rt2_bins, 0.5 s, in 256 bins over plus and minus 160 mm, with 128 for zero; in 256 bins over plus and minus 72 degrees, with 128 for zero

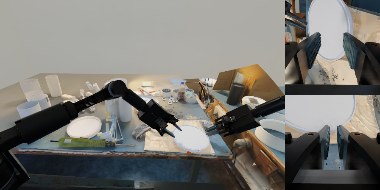R 633 -339 53, 35 55 -76, 94 -18 30, 11. L 601 -155 85, 14 -70 -70, -18 68 -71, 36. Base. Camera 100 0 521, 90 0 -44, 0 -100 0

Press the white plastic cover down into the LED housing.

0 128 128 128 128 128 128 215 129 125 126 128 128 128 138 128 128 128
